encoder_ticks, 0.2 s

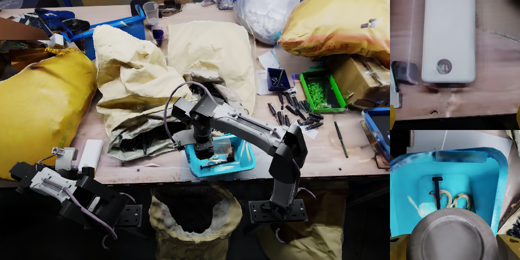R joints 54 105 97 -80 1 -46, 206 -29 167, 3 3 -100, 98 17 4, 61. L joints 65 59 36 -55 31 66, 152 441 98, 54 -4 -84, -7 -100 1, 93. Camera -163 -10 926, 50 0 -87, -3 -100 -2
2662,3239,3156,1134,2059,1528,61,2789,2722,2460,1427,2402,2796,93

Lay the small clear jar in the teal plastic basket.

2662,3239,3156,1134,2059,1528,21,2814,2735,2441,1451,2434,2831,94
